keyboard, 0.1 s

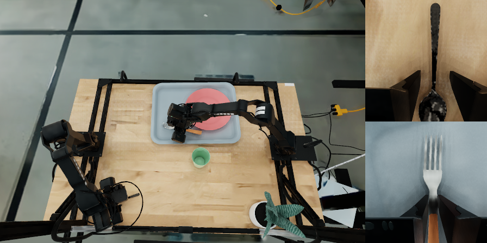R -25 1017 416, -37 92 10, 24 0 97, 11. L -282 1017 65, 20 98 7, 32 0 -95, 35. Camera 1039, 0 91 40, 100 0 0

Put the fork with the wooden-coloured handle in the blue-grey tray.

R> x11 L> f1 x1
